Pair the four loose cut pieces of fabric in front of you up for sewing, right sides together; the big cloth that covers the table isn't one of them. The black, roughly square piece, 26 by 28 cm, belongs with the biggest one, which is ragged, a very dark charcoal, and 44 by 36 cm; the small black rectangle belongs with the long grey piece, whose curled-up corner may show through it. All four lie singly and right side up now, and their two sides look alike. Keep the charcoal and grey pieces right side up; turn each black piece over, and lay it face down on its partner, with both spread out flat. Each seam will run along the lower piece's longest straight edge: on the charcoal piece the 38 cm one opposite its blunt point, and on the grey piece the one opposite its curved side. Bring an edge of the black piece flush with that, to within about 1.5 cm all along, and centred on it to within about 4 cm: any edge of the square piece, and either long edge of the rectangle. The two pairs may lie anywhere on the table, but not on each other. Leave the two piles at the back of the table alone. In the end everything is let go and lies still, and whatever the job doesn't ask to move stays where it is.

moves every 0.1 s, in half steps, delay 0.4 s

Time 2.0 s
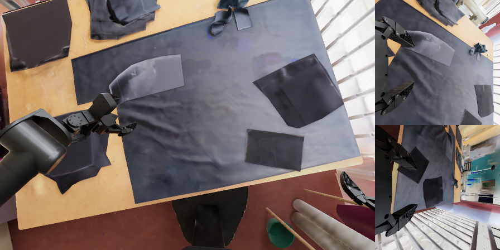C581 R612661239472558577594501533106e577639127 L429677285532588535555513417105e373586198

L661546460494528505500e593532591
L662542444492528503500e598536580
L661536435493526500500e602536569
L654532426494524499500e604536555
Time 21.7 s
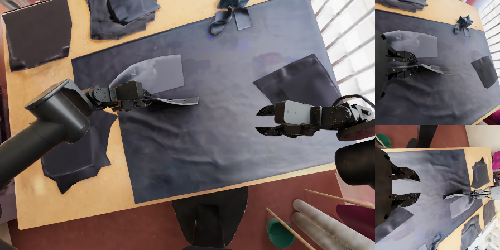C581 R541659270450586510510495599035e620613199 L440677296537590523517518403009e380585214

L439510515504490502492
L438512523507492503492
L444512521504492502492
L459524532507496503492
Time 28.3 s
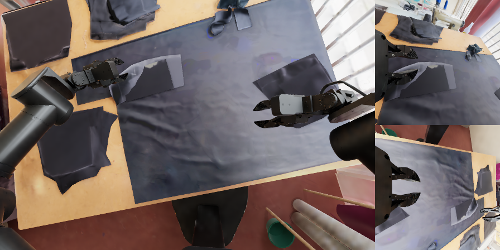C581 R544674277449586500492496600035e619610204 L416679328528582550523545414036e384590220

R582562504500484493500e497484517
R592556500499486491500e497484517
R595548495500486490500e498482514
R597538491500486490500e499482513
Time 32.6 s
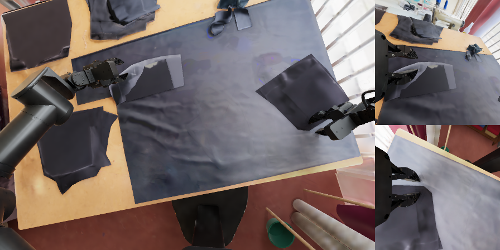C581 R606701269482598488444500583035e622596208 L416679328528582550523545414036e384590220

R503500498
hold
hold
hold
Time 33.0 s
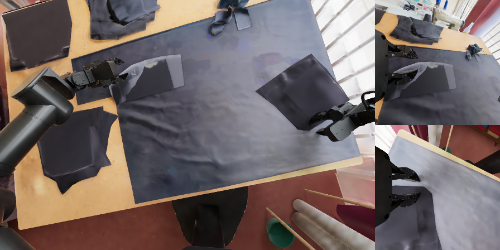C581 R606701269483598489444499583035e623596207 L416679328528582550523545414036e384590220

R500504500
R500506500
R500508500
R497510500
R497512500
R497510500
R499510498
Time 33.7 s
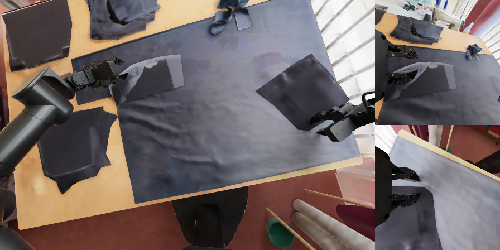C581 R607702269483598489444499583035e623596207 L416679328528582550523545414036e384590220

R500500500
R500500500
hold
hold
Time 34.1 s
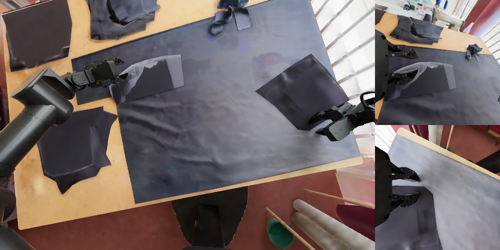C581 R607703269483598489444499583035e622596208 L416679328528582550523545414036e384590220

hold
R497502500500500500465
R497500500500500500465
R500502497500500500475
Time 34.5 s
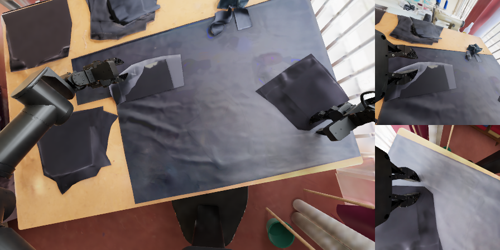C581 R607703270483598489444499583036e622596208 L416679328528582550523545414036e384590220

R500502497500500500492
R500502497500500500492
R500502497500500500492
hold
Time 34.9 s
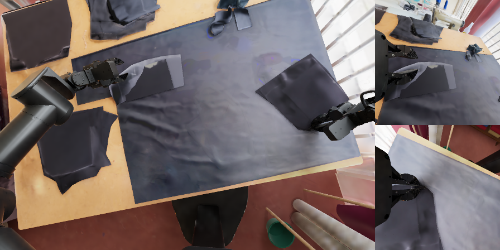C581 R607703270483598489444499583009e622596208 L416679328528582550523545414036e384590220

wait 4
R496492495
R494484492497500500492
R490476493
R486472501
R486472501
R487472502
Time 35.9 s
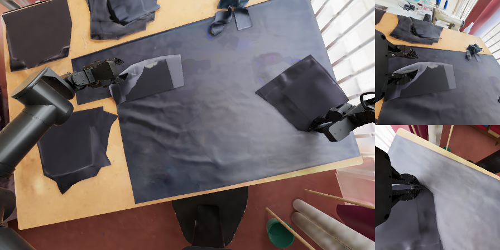C581 R607702268483598488444500583009e623596207 L416679328528582550523545414036e384590220

R491480504
R494488509
R497492510
R497492510
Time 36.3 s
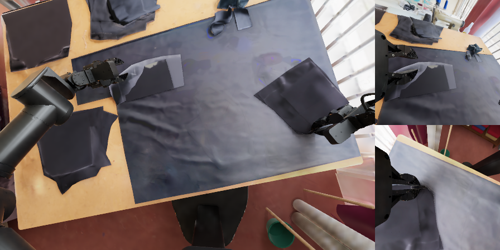C581 R605698266484598487444501582009e624594204 L416679328528582550523545414036e384590220

R497492510
R497492510
R497494507
R498498504
hold
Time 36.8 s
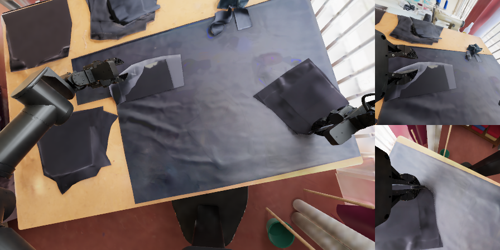C581 R604698266483598487443501582009e625593203 L416679328528582550523545414036e384590220

hold
R494500502501502502492e500500500
R479502505e498500501
R459508508501504502492e498502504
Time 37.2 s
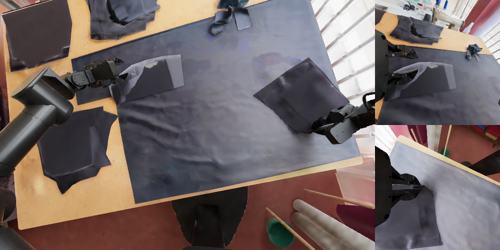C581 R604697267483598488444500583009e625593204 L416679328528582550523545414036e384590220

R435512510502506503492e496504508
R416514507501506504492e494504512
R404514501501506504492e492504513
R396512496501506504492e492504513
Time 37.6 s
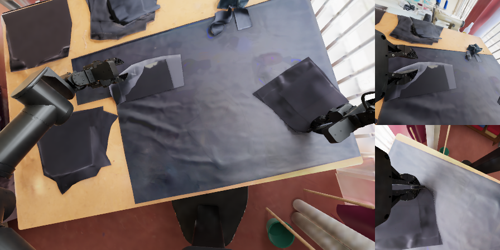C581 R602697268482598489445499584009e625593204 L416679328528582550523545414036e384590220

R393510486501506504492e491504514
R392510477500506503492e492504516
R397508466498506501492e490506517
R402506457498506501492e489506515
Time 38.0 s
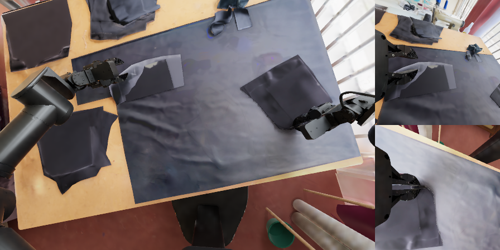C581 R585699270479598492451497587009e623594206 L416679328528582550523545414036e384590220

R412502450497506500492e491504514
R424500446496506498492e491504514
R437498447496504498492e491504514
R450498448498502497492e493504510
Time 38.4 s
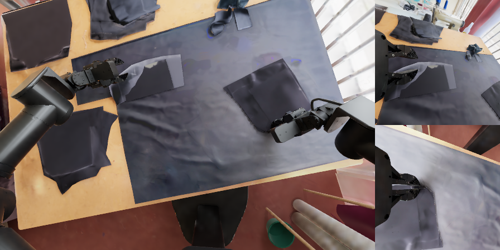C581 R563701265478597494458496591009e621595210 L416679328528582550523545414036e384590220

R463498455498502497492e494502509
R473498463e495502506
R486498478e498500504
R495500489e498500501
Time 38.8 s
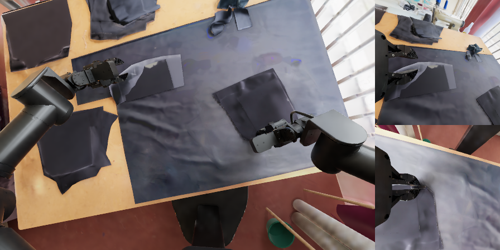C581 R551701257479598493462498592009e620596212 L416679328528582550523545414036e384590220

R499500496
hold
hold
hold
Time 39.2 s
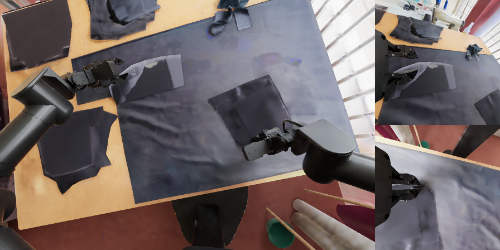C581 R547701251480598492462500593009e619596213 L416679328528582550523545414036e384590220

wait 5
R500500500499500498528 L511502495
R500498500499500498528 L521502488499500498500
R497496500500500500523 L525502484
R497496500500500500509 L524502485499500498500
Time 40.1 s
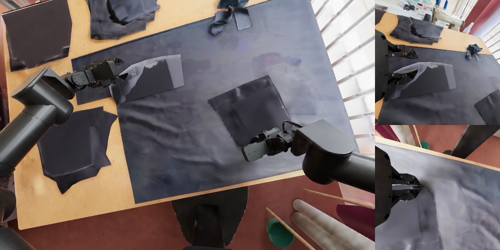C581 R547701250480598492462500593009e619596213 L416679328528582550523545414036e384590220

L527502486498498497500
R500496500 L527500486
R500496500 L523500488499500498500
R500496500 L523500488
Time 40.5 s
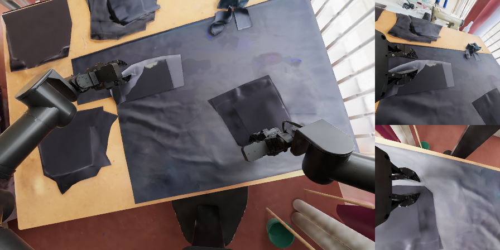C581 R546700250481598492462500593035e619596213 L420680326529582549523544413036e383589219

R500496500 L525500487499500498500
R500496500 L527500486496500498500
R501496502 L527500486
R501494502 L528498487
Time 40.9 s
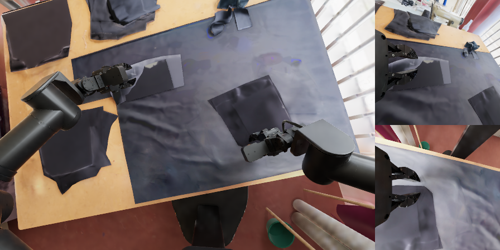C581 R546700250481598492462500593036e619596213 L425681323529582548524542413036e383589219

R500496500 L529500486499500498500
R500496500 L525500487
R503498500 L525500487498500497500
R507498503498500501500 L527498486
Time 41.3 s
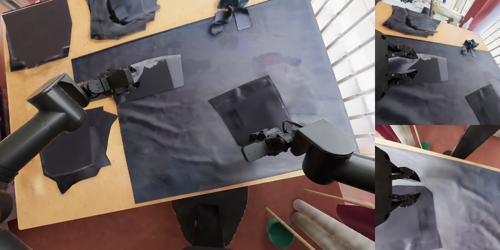C581 R546699250481598492462500593036e619595213 L430681319530583547525541412036e383589219

R508498504 L525500487499498498500
R509500506500500503500 L528500487
R508500504 L529500486499500498500
R511500505 L530502483496500498500
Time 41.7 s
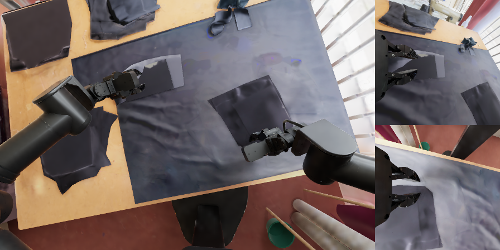C581 R547699250480598492462500592036e620595213 L435682316531584545526539411036e383589219

R508500504498498501500 L525502487
R509500506 L526500488
R510500507 L527502486499500498500
R509500506498500501500 L530502483498500497500
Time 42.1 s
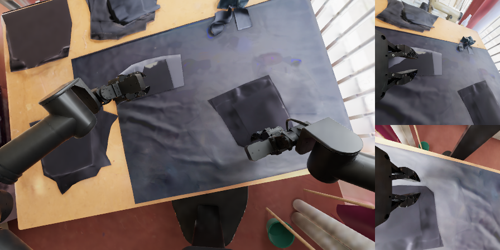C581 R548699251479597491462500592036e620595211 L440682313531584544527537411036e383589219

R509500506 L528502484
R512500506500500503500 L528502484498500497500
R508500504 L528502484
R509500506 L525502487
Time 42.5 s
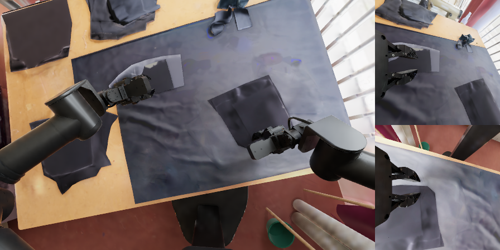C581 R549699252478597490460500592036e621594211 L444683311531584544527536411036e384589220

R508500504498498501500 L527502486497500500500
R508500504 L527502486
R510500507 L529500486498500497500
R509500506498500501500 L528502484
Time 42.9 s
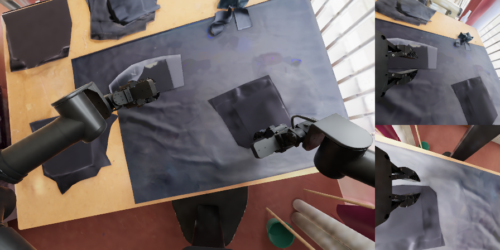C581 R551699252476597490460500592036e622594210 L449683307533584543528534410036e385589221

R509500506 L525502484
R509500506500500503500 L527502483497500500500
R508500504 L527502486
R511500505 L526500488499500498500
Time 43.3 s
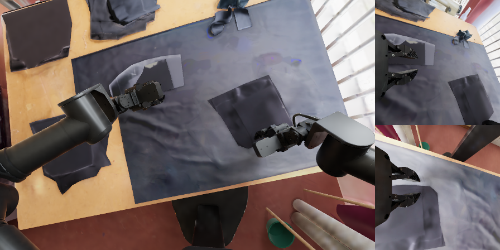C581 R552699253475596488459501591036e622594209 L454684304533585541529532410036e386590222

R507500503498500501500 L527502486
R508500504 L527502483498500497500
R511500505498498501500 L529502482
R510500503 L527502486497500500500
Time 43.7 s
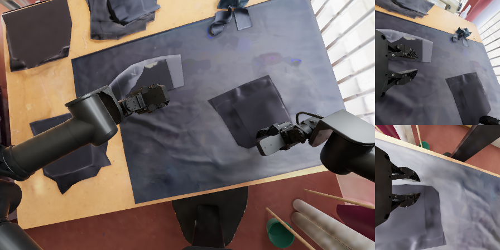C581 R553699254474596488459500591036e622594209 L459684302533585540529531410036e387590223

R509500506498500501500 L528502484496500498500
R508500504 L525500487
R508500504500500503500 L524502485
R508500504 L528502484499500498500
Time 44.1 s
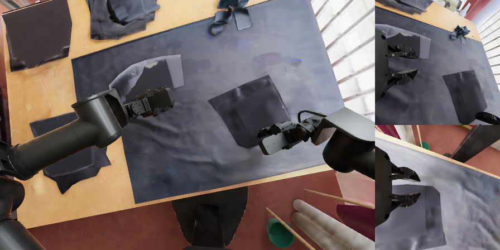C581 R555699254473595487458501591036e622594208 L464685298534586539530529409036e388591224

R511502505498500501500 L528502484
R507502503 L527502486496500498500
R507502503497500502500 L528502484
R507500503 L527502486
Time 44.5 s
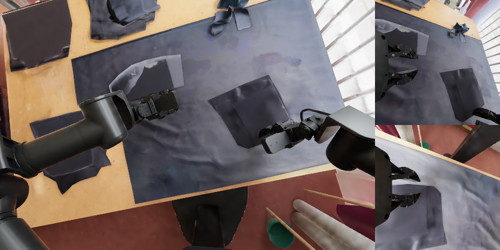C581 R556698255472595486457500590036e623594208 L468686296535586538531528409036e390592226

R510502503 L524502485499500498500
R506502501498498501500 L525502484
R507502503 L527502486498500497500
R510502503498500501500 L530502483
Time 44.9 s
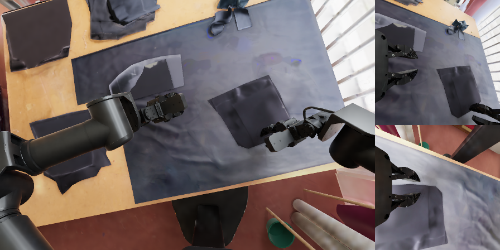C581 R557698256471594485457501590036e623594208 L474686293536586536531526408036e392593228

R506500501498498504500 L527502486497498500500
R507500503 L527502483
R510502503 L528502484498500497500
R508502501 L524502485
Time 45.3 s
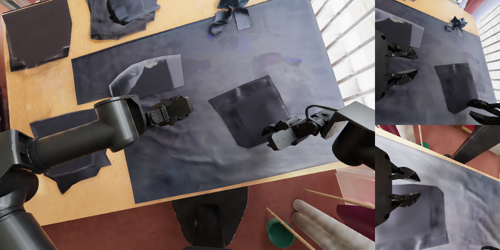C581 R559699257470594485456501590036e623594208 L479687289537586535532524408036e394594229

R507502500498500501500 L524502485
R508502501 L528502484497500500500
R510502503497500502500 L530502483
R508500501 L526500488499500498500
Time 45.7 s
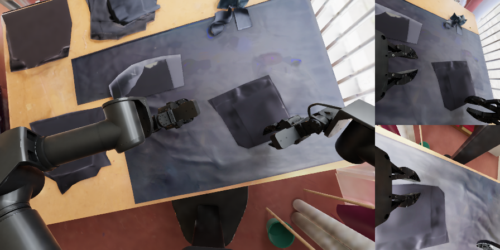C581 R560698257468594484455500589036e623594208 L484687286537586534533522408036e396596232

R508502504498498501500 L522502486498498497500
R504502502 L525504484
R505502504498500501500 L524502485
R506502501 L525502484497500500500
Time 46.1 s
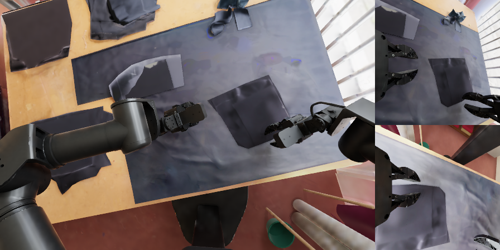C581 R562698258467593483455501589036e623594208 L489688283538587533533520408036e399597233

R507502503498498504500 L527502486
R506500501 L527502486498500497500
R507502503 L525502487
R504502502 L525504487497500500500
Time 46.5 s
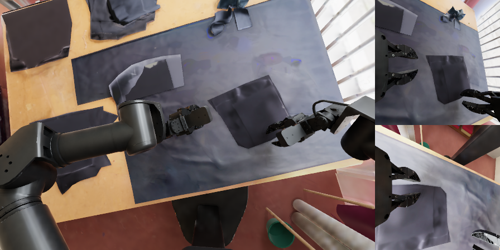C581 R563698259467592482454501589036e623594208 L493688280538587532534519408036e401599234

R507502503498500501500 L527502486496500498500
R504500502497498502500 L522502489
R505502504 L522502489
R505502504 L525502487499498498500
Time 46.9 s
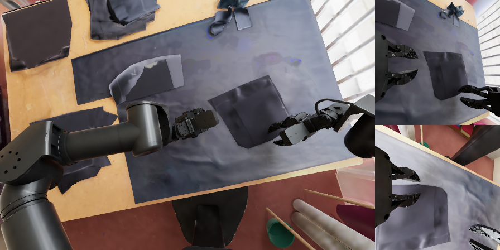C581 R564698259465592481453500588036e622594208 L499689277539587530534517407036e404600236

R506502501500498503500 L525504487
R506500501 L524504485496500498500
R507502503497500502500 L525504484
R505502504 L525502487
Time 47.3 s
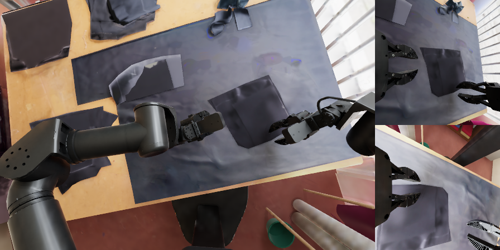C581 R566698260464591480452501588036e622595209 L503689274540587529534515407036e407602237

R505502504 L523502488497498500500
R504500502498498501500 L523502488
R504500502 L523502488499498498500
R507502503500500503500 L525504484
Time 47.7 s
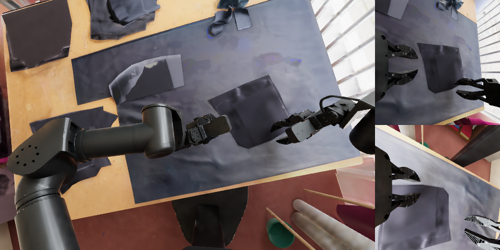C581 R567698260463590479452500588036e622595209 L509690271541587528535513407036e410604238

R506502501498498504500 L525504487496500498500
R507502503 L527502486
R505502504 L526502488498498497500
R504502502 L523502488
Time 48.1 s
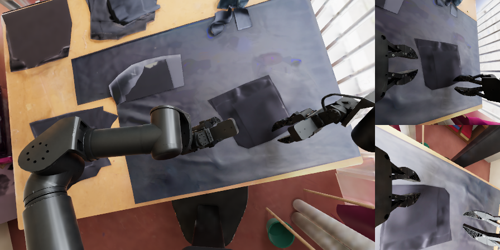C581 R568698261462590478451500587036e621595210 L514691267541587527536512407036e414606240

R504502502497500502500 L523504488
R504502502 L525504487497498500500
R508502504498498501500 L525504484
R505502504 L525502487498500497500
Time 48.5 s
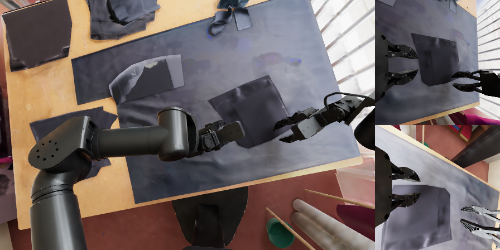C581 R570698262461589478450500587036e621596210 L519691264543587525536509407036e418608240

R505502504500498503500 L527502486
R504502502 L525504487497498500500
R506502501497500502500 L523504488
R503502500 L522504489496498498500
